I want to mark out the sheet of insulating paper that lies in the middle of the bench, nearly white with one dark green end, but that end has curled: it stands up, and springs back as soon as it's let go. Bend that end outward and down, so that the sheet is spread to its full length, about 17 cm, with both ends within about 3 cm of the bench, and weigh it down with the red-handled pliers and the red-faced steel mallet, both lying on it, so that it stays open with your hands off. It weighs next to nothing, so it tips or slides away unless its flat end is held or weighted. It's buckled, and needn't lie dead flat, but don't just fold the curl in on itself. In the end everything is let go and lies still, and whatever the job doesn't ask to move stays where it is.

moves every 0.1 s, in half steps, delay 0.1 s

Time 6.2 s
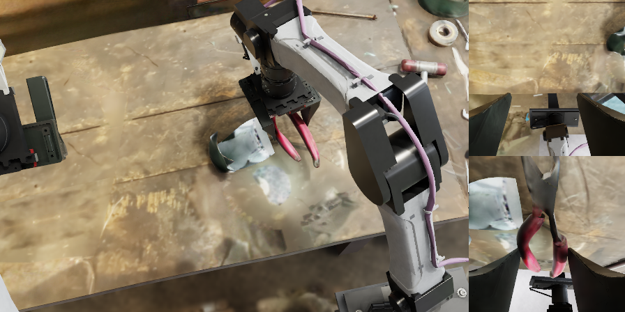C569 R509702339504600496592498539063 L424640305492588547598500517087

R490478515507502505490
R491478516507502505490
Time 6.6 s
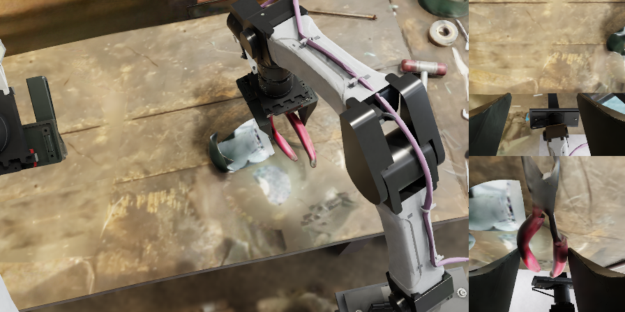C569 R508702339504600497592498538063 L424640305492588547598500517087

R494482513507500505490
R498488506
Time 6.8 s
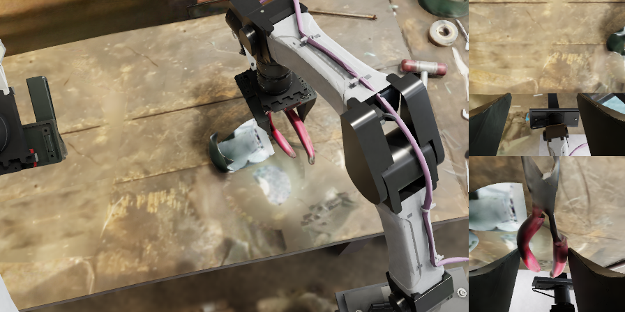C569 R508700340503600498593498538063 L424640305492588547598500517087

R501492503
R499492502
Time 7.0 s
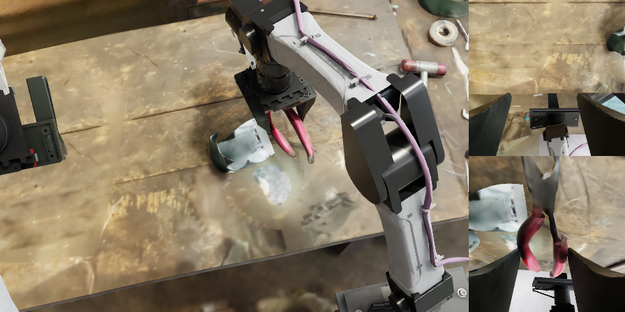C569 R508700340503600498593498538063 L424640305492588547598500517087

R499492502
R499492502
R499492502
R499492502
R499492502
R499492502
R499492502
R497492501
R497492501
R499494502
R499494502
R500496500
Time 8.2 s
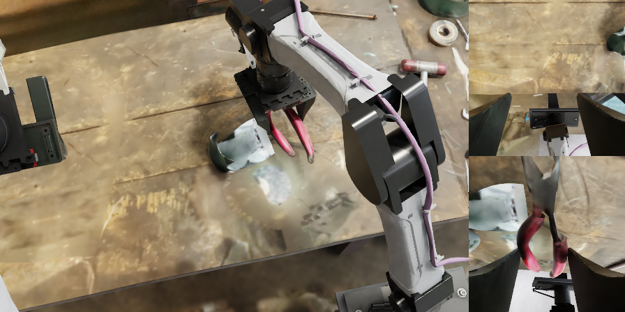C569 R507699340502600499593498538063 L424640305492588547598500517087

hold
hold
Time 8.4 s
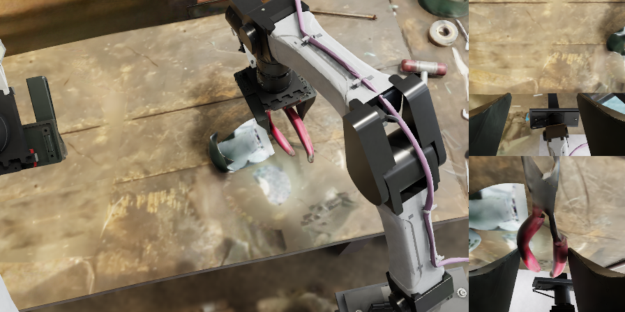C569 R507699340502600499593498538063 L424640305492588547598500517087

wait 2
R481510489
R462518478
R442532465
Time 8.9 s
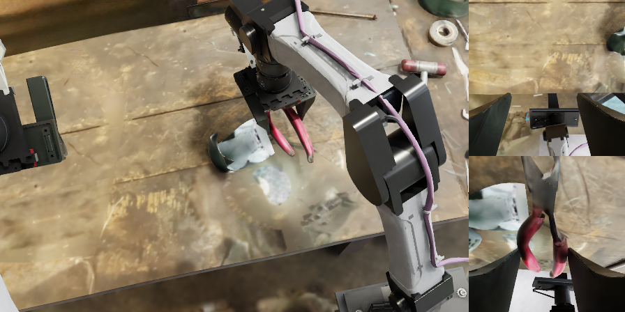C569 R506699339502600500592498539063 L424640305492588547598500517087

R429548458496504499490
R448566462492506497490
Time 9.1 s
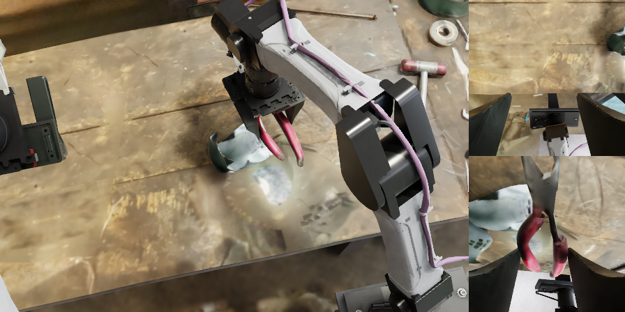C569 R500699338500600502592499540063 L424640305492588547598500517087

R474584467490508493490
R497594473488508489490
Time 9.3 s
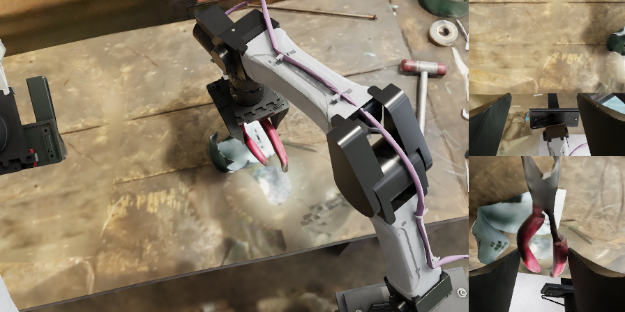C569 R494700336497600504591501541063 L424640305492588547598500517087

R514596476485508487490
R518582478485506487490
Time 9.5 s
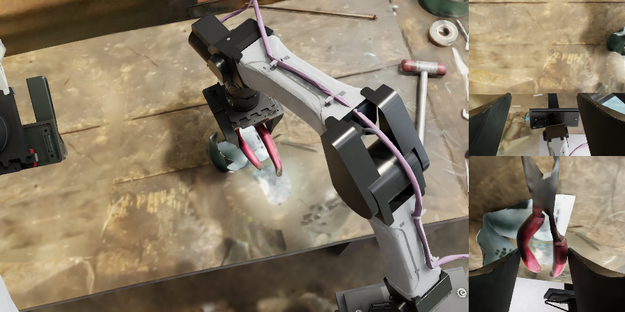C569 R493704336497600504592501540063 L424640305492588547598500517087

R518566481486504488490
R515556481488504489490
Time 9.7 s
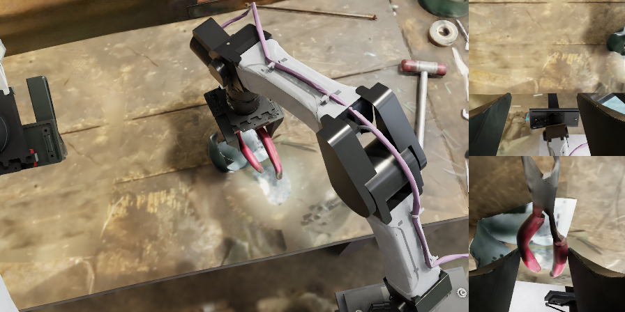C569 R493706335498600503592501540063 L424640305492588547598500517087

R514554483488504489490
R515554481488504489490
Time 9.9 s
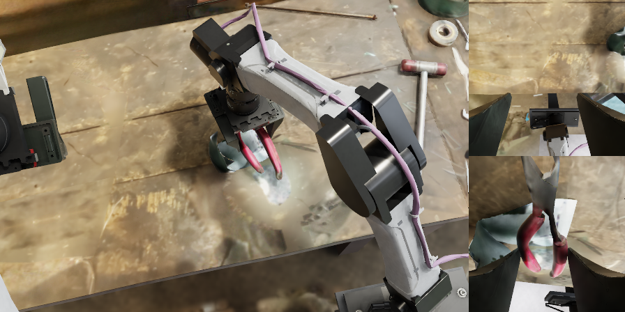C569 R493706335498600504592501540063 L424640305492588547598500517087

R515552481488504489490
R514546483488504489490
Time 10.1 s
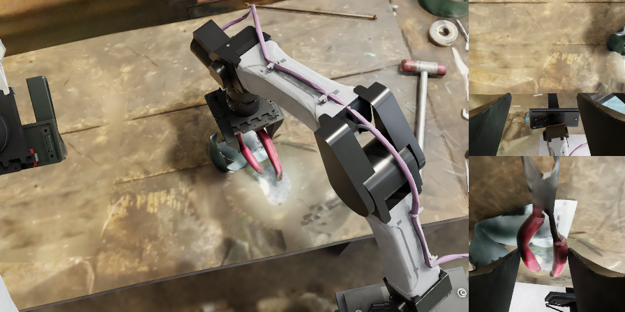C569 R493708335499600502592500539063 L424640305492588547598500517087

R510528490493502493490
R504510498
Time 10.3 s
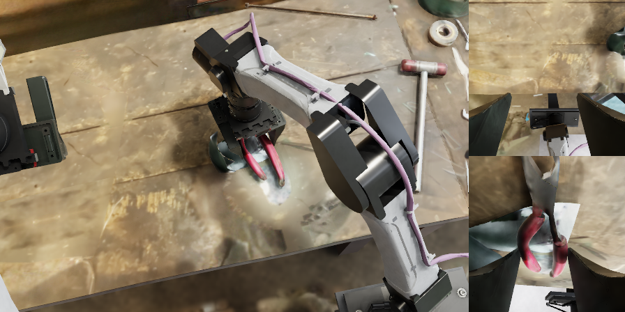C569 R494712333501600499592499538063 L424640305492588547598500517087

R504504498
R504504498
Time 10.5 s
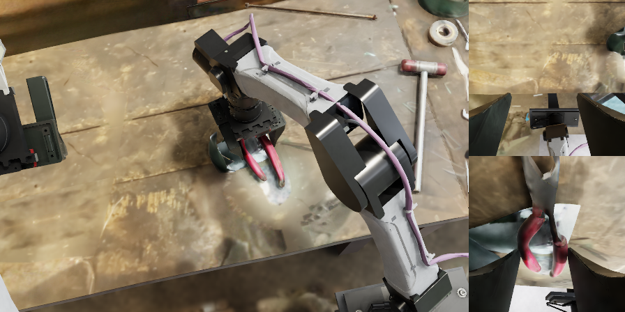C569 R494712333502600498593499538063 L424640305492588547598500517087

R502502497
R502502497
R502502497
R503502499
R503502499
R501502498
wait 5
R500502500500500500515
R500502500500500500515
